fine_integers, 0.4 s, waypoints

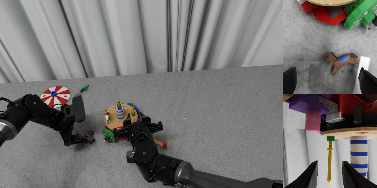R 382 -49 108, 92 5 -39, -6 100 -1, 30. L 393 139 45, 18 -44 -88, -97 -20 -10, 75. Camera 2 -30 654, 66 -7 -75, -10 -99 0
38219,-4898,10809,-719,19756,302,2971,39339,13865,4460,21775,-18247,6407,7542

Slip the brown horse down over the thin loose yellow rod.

38281,-4816,11013,-701,19720,337,2960,38076,13299,5041,21376,-17837,6299,7532
